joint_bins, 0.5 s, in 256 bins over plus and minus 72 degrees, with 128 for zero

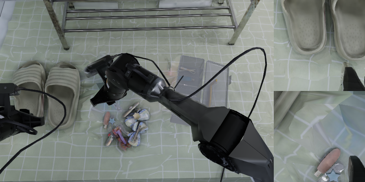R joints 51 135 -124 1 68 18, 329 125 82, 14 19 -97, 57 -82 -8, 13. L joints 21 56 -39 -16 48 24, 237 336 168, 50 0 -86, 2 -100 1, 20. Camera 9 49 761, 45 0 -89, -1 -100 0

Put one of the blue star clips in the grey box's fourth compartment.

114 112 145 137 126 92 23 128 128 128 128 128 128 49
